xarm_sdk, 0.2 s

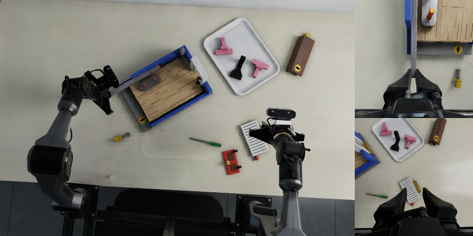R 281 -319 156, 40 0 -92, -2 -100 0, 41. L 371 239 57, 12 -21 -97, -83 -56 2, 12. Camera 127 -26 1315, 14 1 -99, 7 -100 0
right.set_servo_cartesian([280.5, -319.0, 156.2, -179.7, -23.5, -1.1])
right.set_gripper_position(349)
left.set_servo_cartesian([371.2, 239.2, 57.5, 178.8, -14.2, -55.5])
left.set_gripper_position(101)

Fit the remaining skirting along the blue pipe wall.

right.set_servo_cartesian([280.4, -319.2, 155.9, -179.8, -23.5, -1.0])
right.set_gripper_position(355)
left.set_servo_cartesian([392.1, 206.6, 57.4, 179.0, -14.4, -55.3])
left.set_gripper_position(0)
